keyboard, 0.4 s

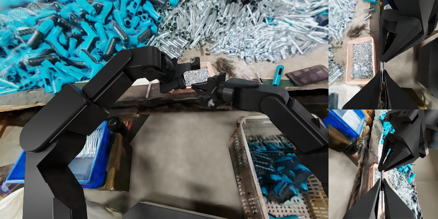R 70 428 333, -77 35 53, 0 -83 55, 8. L 30 429 339, 53 83 17, 1 19 -98, 9. Camera 1149, -7 86 50, 100 8 0

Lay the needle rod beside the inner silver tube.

R> r1 w1 z28 L> x9
